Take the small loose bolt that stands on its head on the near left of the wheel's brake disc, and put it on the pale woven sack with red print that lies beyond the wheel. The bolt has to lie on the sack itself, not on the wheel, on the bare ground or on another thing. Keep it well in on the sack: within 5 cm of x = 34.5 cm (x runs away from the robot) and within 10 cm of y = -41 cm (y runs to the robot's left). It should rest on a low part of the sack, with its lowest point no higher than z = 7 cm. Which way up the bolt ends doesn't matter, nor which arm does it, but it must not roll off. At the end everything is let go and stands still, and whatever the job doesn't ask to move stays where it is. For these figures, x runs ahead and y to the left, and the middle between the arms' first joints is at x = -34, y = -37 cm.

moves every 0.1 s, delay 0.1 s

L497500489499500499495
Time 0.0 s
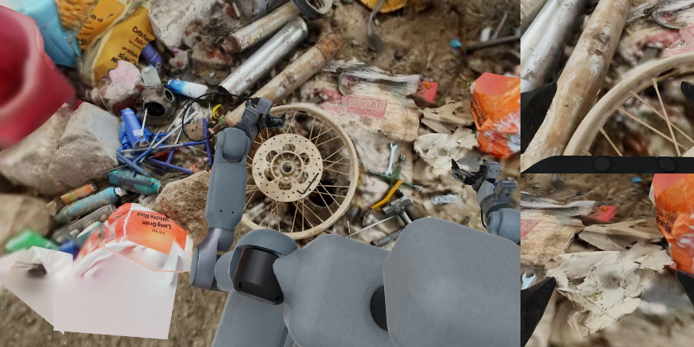C575 R667811339503558581600499496102e636756193 L511811389542560568585499448102e468762248

L495500479499499499495
L490502463498498498485
L489501453497498497488
L485501445497498498479
L484500442497498498485e486479447
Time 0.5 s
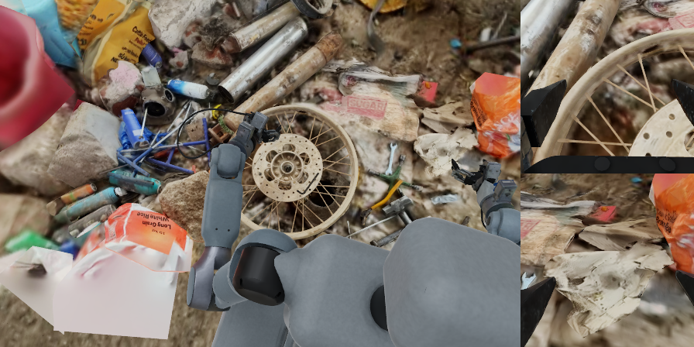C575 R667811339503558581600499496102e636756193 L507811374543561567586495450086e466760235

L484501440496498497478e484473446
L483502440496498498485
L485505446497498498490
L487508450497498497500
L489510461498498498500e488473471
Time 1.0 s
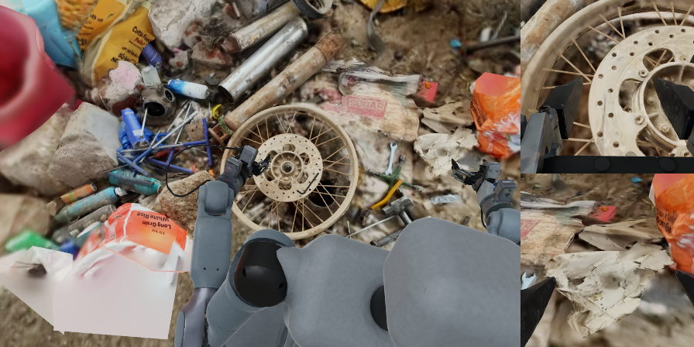C575 R667811339503558581600499496102e636756193 L500812346544562565588487453062e462748211

L490511468498499499500e484475479
L495510476
L497508483498500499500
L499505492
L499503497e493495500
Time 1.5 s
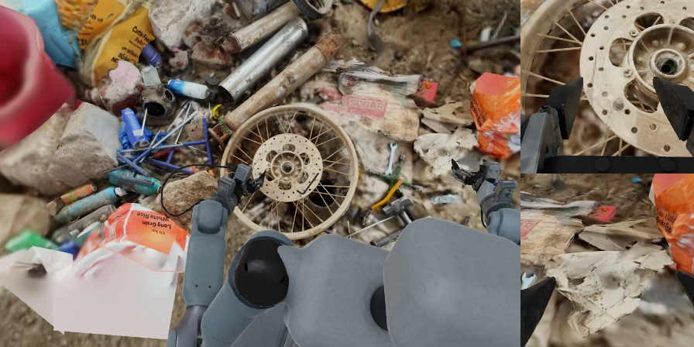C575 R667811339503558581600499496102e636756193 L497816334544563564588484455061e459740202

Le493496501
hold
hold
hold
hold
L503508499500500500487
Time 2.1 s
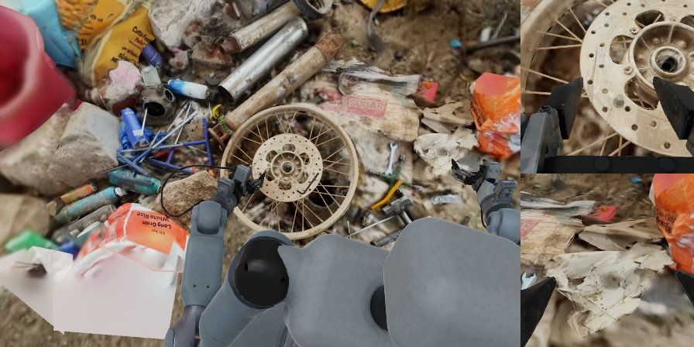C575 R667811339503558581600499496102e636756193 L496817334544563564588484455061e457739202

L505515499500500500487
L506519500500500500477
L505519501500500500484e493502508
L504516501500500500482e490500509
L503514500500500500490
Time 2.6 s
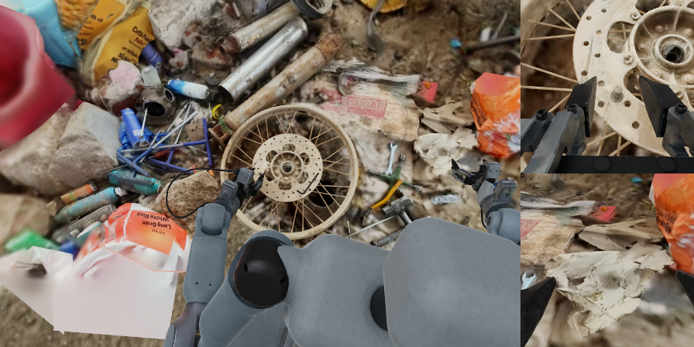C575 R667811339503558581600499496102e636756193 L498824334544563564588484455036e457741204

L502509500500500500491
L501505501
L500502502500500500473
L500500502500500500475e494498503
L500499501500500500485e494498503
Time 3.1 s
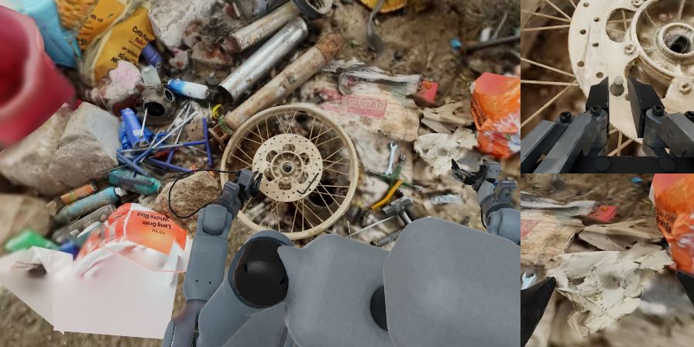C575 R667811339503558581600499496102e636756193 L499827333544563564588484455013e456741205

L501499500500500500491
L501499500500500500491
L500499501500500500491
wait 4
L499490500
L498480501
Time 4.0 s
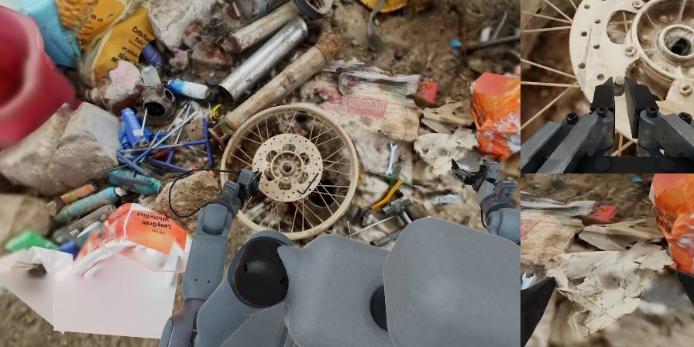C575 R667811339503558581600499496102e636756193 L499827334544564564588484455010e455741206

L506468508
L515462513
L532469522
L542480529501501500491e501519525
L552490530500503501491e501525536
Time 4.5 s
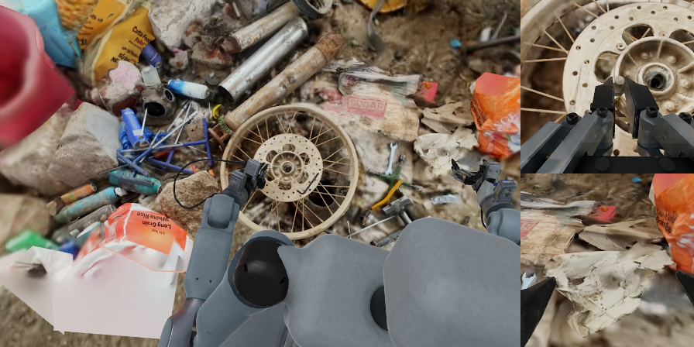C575 R667811339503558581600499496102e636756193 L506815339543565563588484456006e455742208

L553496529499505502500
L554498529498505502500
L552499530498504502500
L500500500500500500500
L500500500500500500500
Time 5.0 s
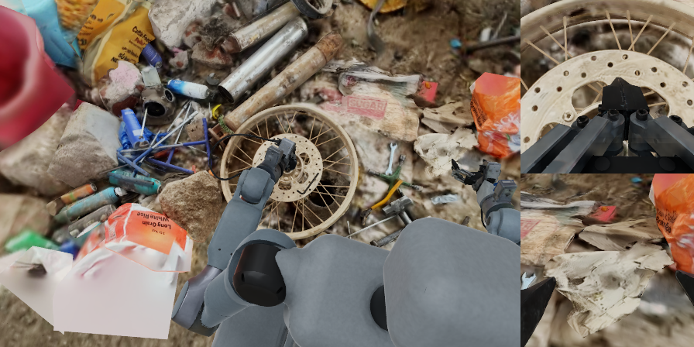C575 R667811339503558581600499496102e636756193 L529812351545567559586486451000e459754225

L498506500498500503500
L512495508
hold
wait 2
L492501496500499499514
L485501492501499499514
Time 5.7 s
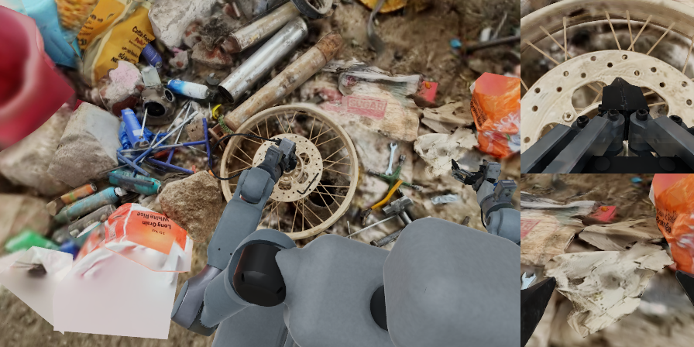C575 R667811339503558581600499496102e636756193 L529813351544568558586486451001e458753225

L472501485501498499540
L466500481501498499531e475474478
L459500477501498499539e473468475
L456500476502498499524
L458501477501498499515
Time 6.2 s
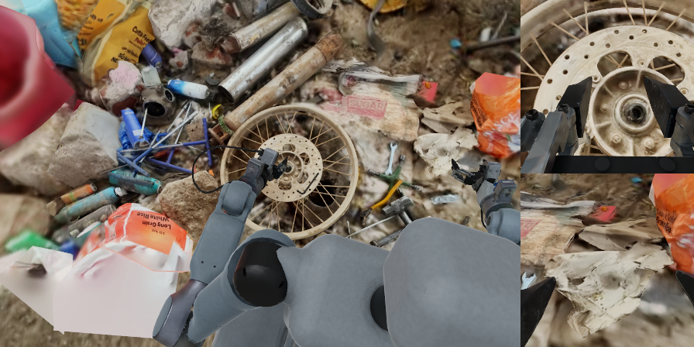C575 R667811339503558581600499496102e636756193 L514813343544565561587485453051e451744216

L461502479501498499500
L468501483
L473502485500499500500
L481500490
L486500494501499500500
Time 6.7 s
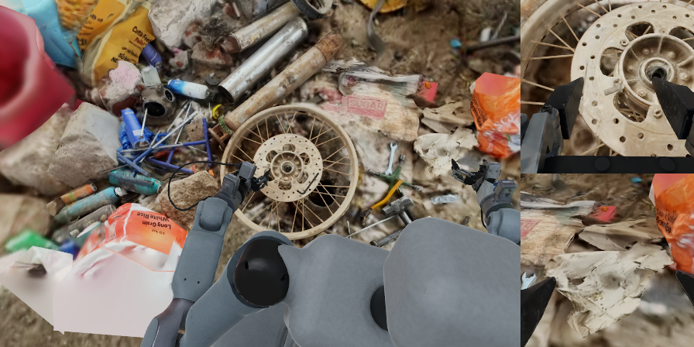C575 R667811339503558581600499496102e636756193 L499813335544564563588484455060e446734206

L493500497
L497500498
hold
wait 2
L500500502501505500500
L502500503501510500500
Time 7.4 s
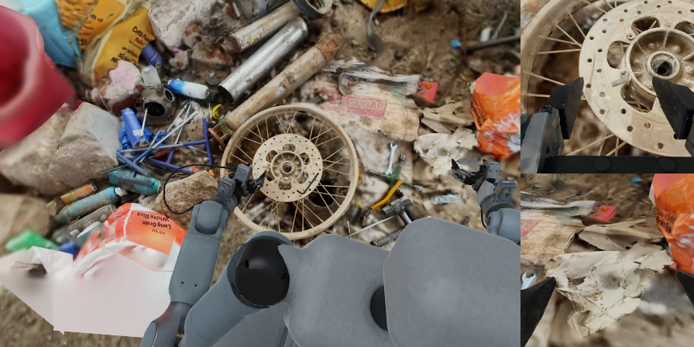C575 R667811339503558581600499496102e636756193 L497813334545563564587484454060e445732206

L500502505502515502493
L501503507503519502493
L501505507503522503490
L502506507503523503494
L502506507503523503492
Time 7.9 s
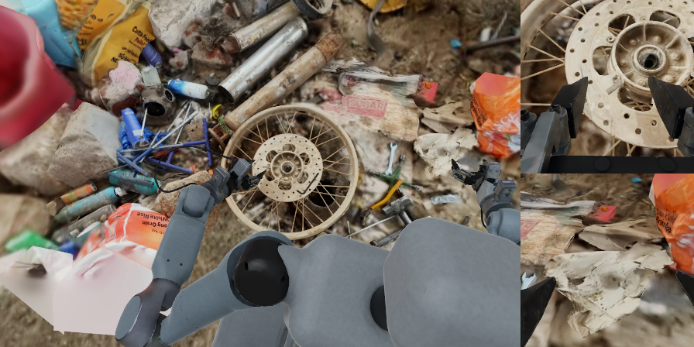C575 R667811339503558581600499496102e636756193 L499814336562561549569489428052e434730220

L501507506502523503494
L501508506502523502491
L501508506503523502494
L500510505503523503491
L501510505503523503494
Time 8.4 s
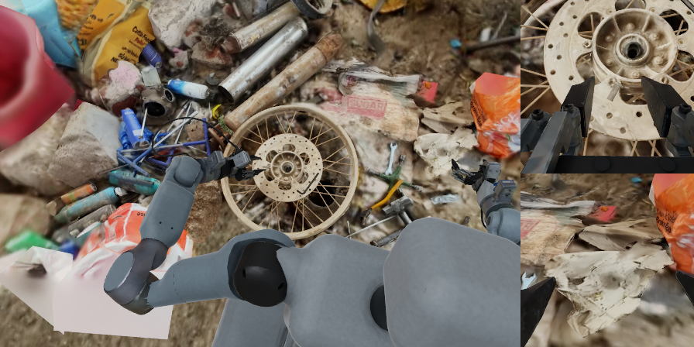C575 R667811339503558581600499496102e636756193 L500817337575562523533495406040e427729243

L500509505503522502495
L500508504503521502500
L499508504502518502500
L500506504502515502500
L499505503502510502500
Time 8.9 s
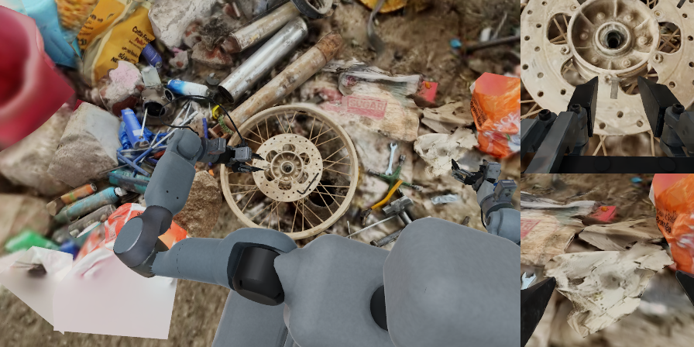C575 R667811339503558581600499496102e636756193 L501820338577564497495500400035e429732262

L500503502501506501500
L500502500500503500500
Le498496506
Le497495504
hold
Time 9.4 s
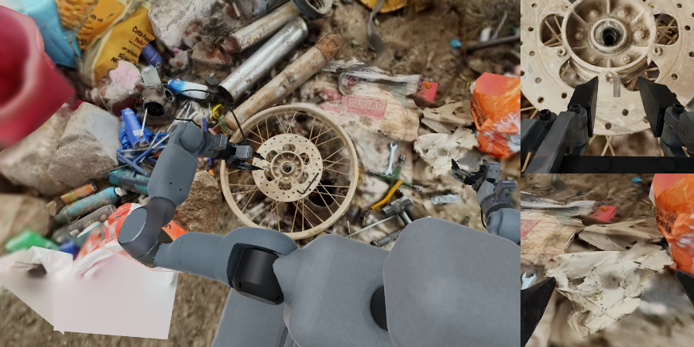C575 R667811339503558581600499496102e636756193 L501821338576565491488501401035e431733267

hold
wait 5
L501503500500500500492
L502506500500500500492
L502507500500500500494
L502507500500500500493e500498506
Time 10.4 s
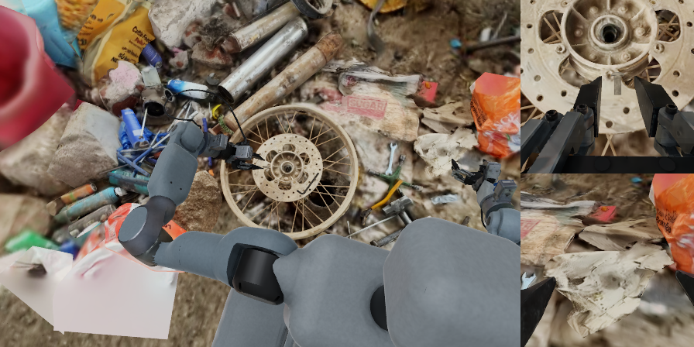C575 R667811339503558581600499496102e636756193 L501823339576565491487501401028e431733268

L502507500500500500494e499497506
L500507498
L501507499
L502508500
L502505500
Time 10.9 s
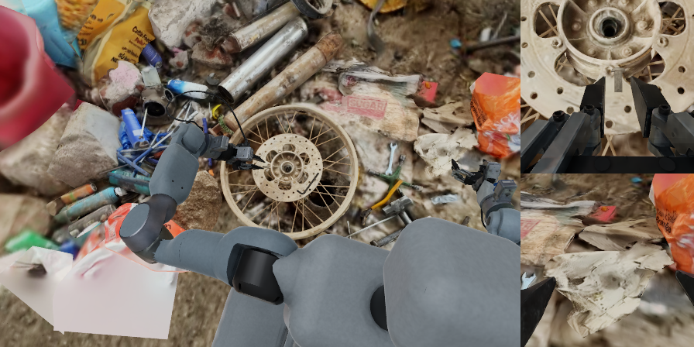C575 R667811339503558581600499496102e636756193 L501826339576565491487501401022e431733270

L501504500
L501504500e499497505
L501505499e499497505
L500504498
L500503499
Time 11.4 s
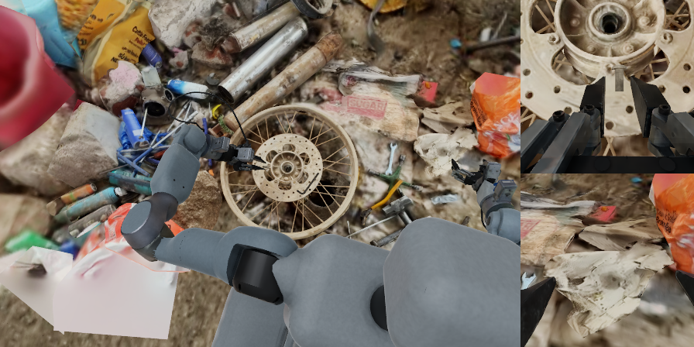C575 R667811339503558581600499496102e636756193 L502828339576565491487501401022e432733271

L501503500
L501503500
L501503499
L501503499
L501503499
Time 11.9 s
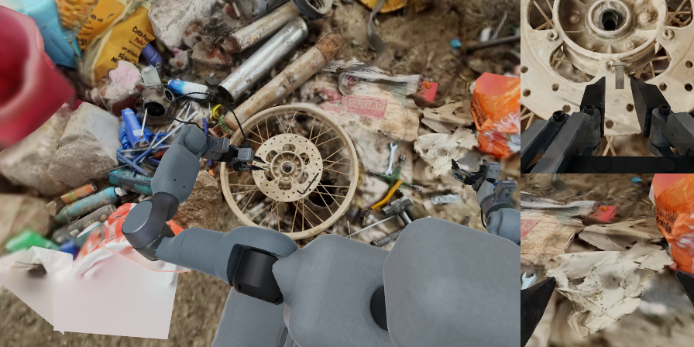C575 R667811339503558581600499496102e636756193 L502829339576565491487501401022e432733271

L501503500
L501503500
L501503499e499497504
L500500500
L500500500500500500500
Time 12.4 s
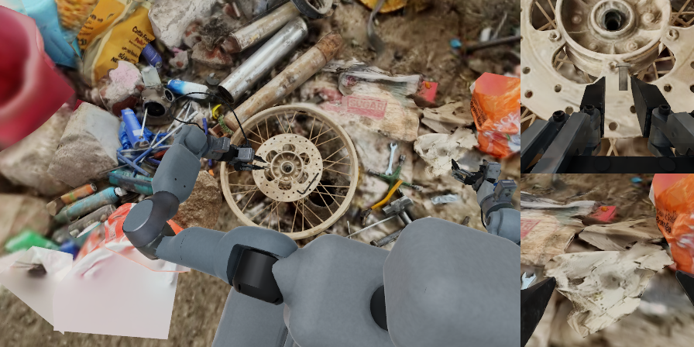C575 R667811339503558581600499496102e636756193 L502829339576565492488502401022e432733272

hold
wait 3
L500500497
L499499495499500501500
L499499496499501501494
L500499499500501500494
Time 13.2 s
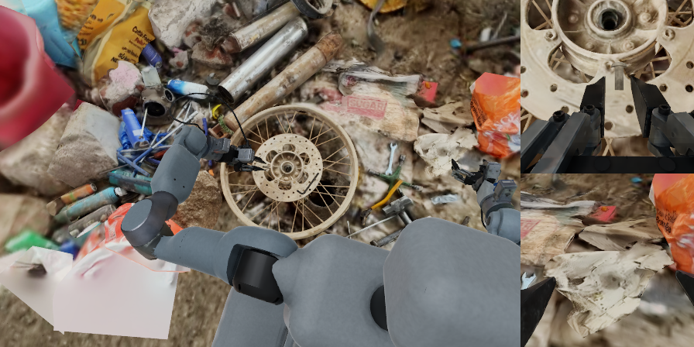C575 R667811339503558581600499496102e636756193 L502829338576565492488501401021e432732272

L500499500500500500495
hold
hold
hold
hold
L500500500500500500485
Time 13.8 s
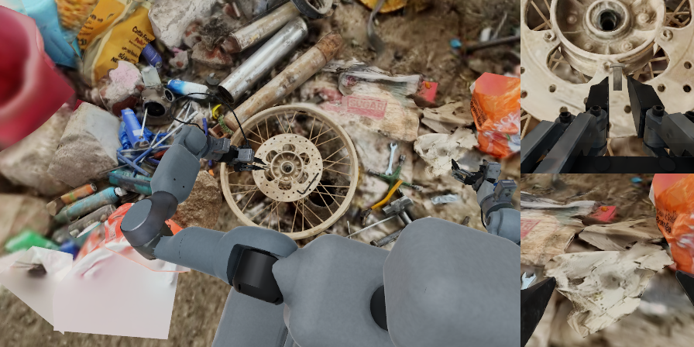C575 R667811339503558581600499496102e636756193 L502829338576565491487501401016e431732272

L500500500500500500485
L500500500500500500491
L500500500500500500491
L500500500500500500491
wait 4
L499493500
L498486500
L500476502
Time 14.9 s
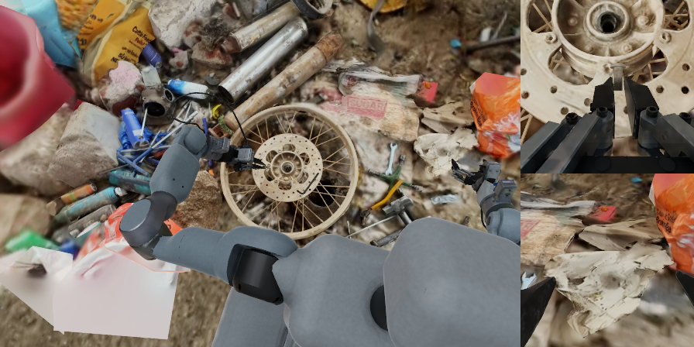C575 R667811339503558581600499496102e636756193 L502827338576565491488501401010e430731272

L503470503
L517469511499497501491
L529471517499493502491
L544480521499488502491
L549490524498484502491
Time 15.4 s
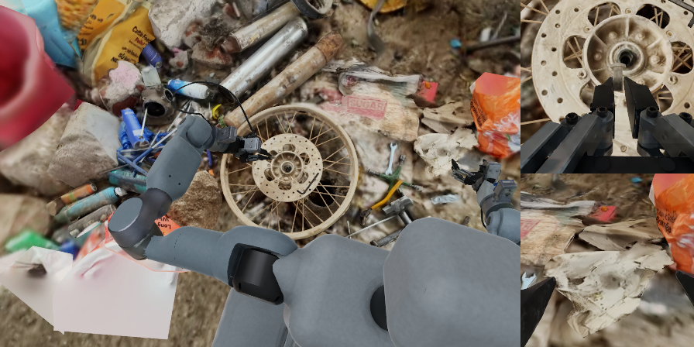C575 R667811339503558581600499496102e636756193 L509815344574567497497499400010e427727271

L555496523497484502491
L555498524498484503491
L556497525498483503491
L556497524498483502491
L556497525498484502491
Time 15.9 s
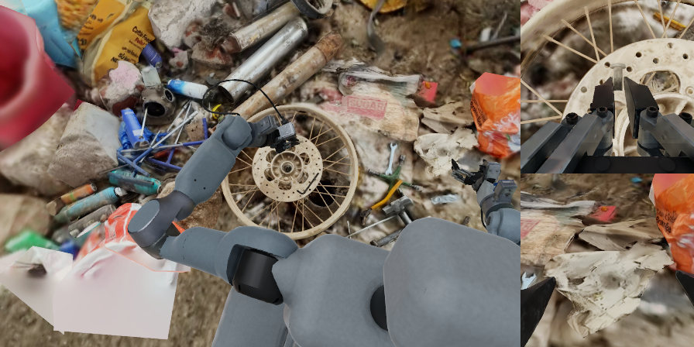C575 R667811339503558581600499496102e636756193 L534814357567572517530495405010e436737273

L555498526498483503491
L555497526498483503491
L556497525498483502491
L555498526497483503491
L548505528497483507491e522467581
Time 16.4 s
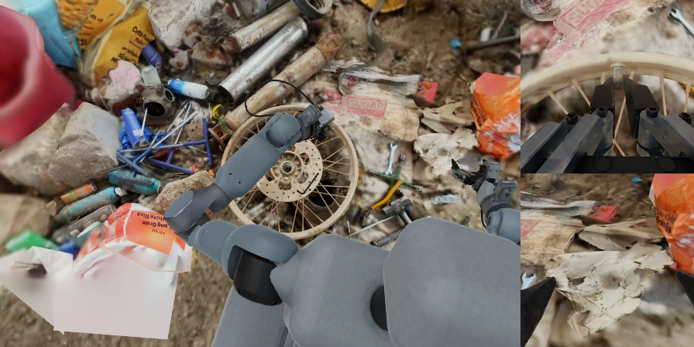C575 R667811339503558581600499496102e636756193 L561813370557575533558491419010e455749283

L551511528497482508491e547485566
L554511528498482507491e564502545
L550518525498483505491
L543526526497482504491
L537537523496484504491
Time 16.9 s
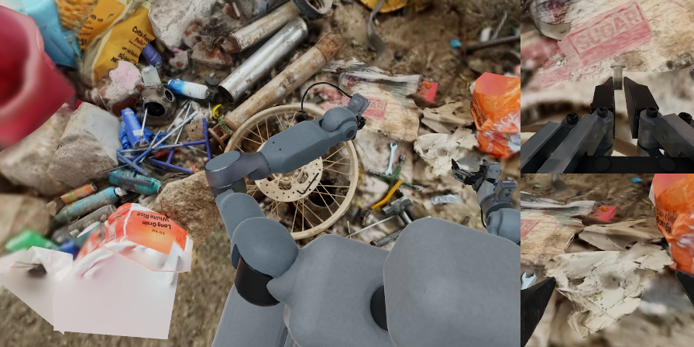C575 R667811339503558581600499496102e636756193 L587819382537582544582494443010e479745306

L532541522497486503491e566497513
L522543520499492503491e552489515
L517542518501498503491
L512535515
L509529511
